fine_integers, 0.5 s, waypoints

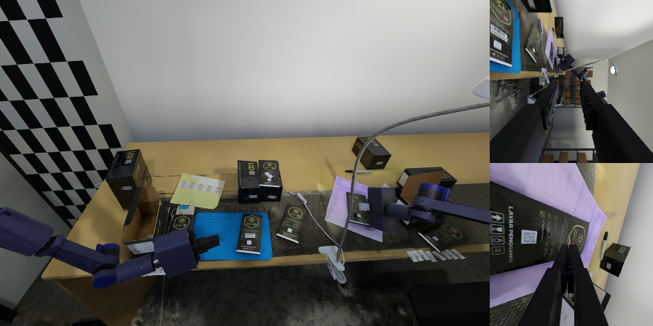R 726 -485 65, 71 0 -71, 71 0 71, 1. L 494 87 181, 37 -93 0, -1 0 100, 21. Base. Camera 170 0 744, 77 0 -64, 1 -100 1
72554,-48521,6481,17617,17578,7320,81,49400,8656,18059,15482,2949,3034,2120,0,0,0

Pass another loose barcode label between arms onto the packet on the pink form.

72638,-48390,4423,17583,17605,7292,0,49402,8647,18059,15479,2956,3026,2200,0,0,0
